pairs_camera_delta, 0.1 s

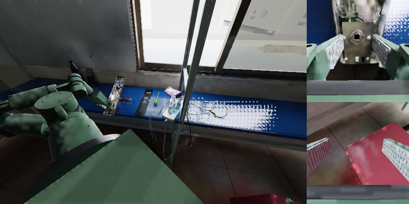R 743 541 527, 53 23 82, 68 46 -57, 85. L -340 48 797, 10 46 88, 99 8 -15, 48. Base. Head 46 40. Camera 575, -1 -77 -64

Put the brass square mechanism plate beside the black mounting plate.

R: position x=+0 y=+0 z=+0 | L: grip=-7 | base forward=+0 left=+0 turn_left=+0.0 | head pan=-0.1 tilt=-0.1
